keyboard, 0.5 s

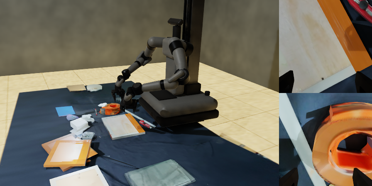R -180 781 1954, -1 100 1, -93 -1 -37, 57. L -72 711 1581, 6 90 43, 99 0 -15, 65. Camera 880, 0 34 94, 100 0 0

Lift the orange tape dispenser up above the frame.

R> f2
